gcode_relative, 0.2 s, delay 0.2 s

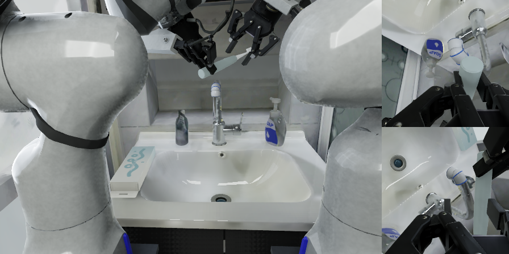R 442 -66 307, 18 53 -83, 43 72 55, 53. L 437 13 276, 45 -43 -78, 69 72 0, 26. Camera -305 -6 375, 94 9 -34, 8 -100 -5

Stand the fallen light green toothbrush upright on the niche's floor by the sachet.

T1 G91 G1 X1.0 Y0.7 Z2.7 A0.0 B0.0 C-0.2 S52.3
T2 G91 G1 X-0.8 Y-5.9 Z-0.3 A-0.8 B-0.1 C0.2 S0.0
